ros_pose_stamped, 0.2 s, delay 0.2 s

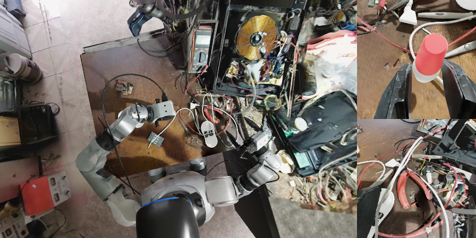R 161 -287 106, 90 35 -27, 35 -94 -4, 82. L 279 -56 82, -6 -70 -71, -100 7 2, 24. Camera 199 -59 705, 8 -3 -100, -26 -96 1
right_pose: {position: {x: 0.1610, y: -0.2867, z: 0.1055}, orientation: {x: -0.786, y: -0.132, z: -0.592, w: 0.122}}
right_gripper: {position: 0.0822}
left_pose: {position: {x: 0.2792, y: -0.0563, z: 0.0824}, orientation: {x: 0.635, y: -0.674, z: 0.251, w: 0.283}}
left_gripper: {position: 0.0236}

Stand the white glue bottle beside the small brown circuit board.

right_pose: {position: {x: 0.1610, y: -0.2866, z: 0.1056}, orientation: {x: -0.786, y: -0.133, z: -0.592, w: 0.122}}
left_pose: {position: {x: 0.3981, y: 0.0677, z: 0.0832}, orientation: {x: 0.834, y: -0.394, z: 0.345, w: 0.175}}
left_gripper: {position: 0.0134}
